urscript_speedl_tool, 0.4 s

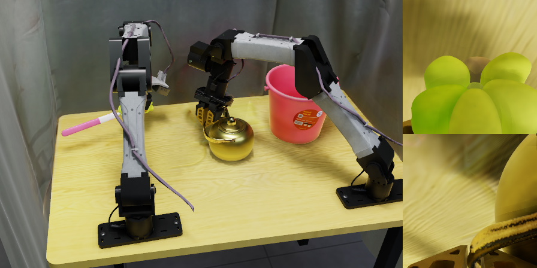R 12 767 1050, -26 93 -26, 86 11 -50, 7. L -202 772 1129, -13 98 -12, 49 -4 -87, 43. Camera 852, 0 61 79, 100 0 0

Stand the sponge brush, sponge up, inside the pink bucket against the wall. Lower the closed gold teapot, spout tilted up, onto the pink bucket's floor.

speedl(in_tool([-0.001, 0.000, 0.000, 0.00, 0.00, 0.00]), a=5) # right
rq_move(255) # right
speedl(in_tool([0.001, 0.000, 0.001, 0.00, 0.00, 0.01]), a=5) # left
rq_move(255) # left
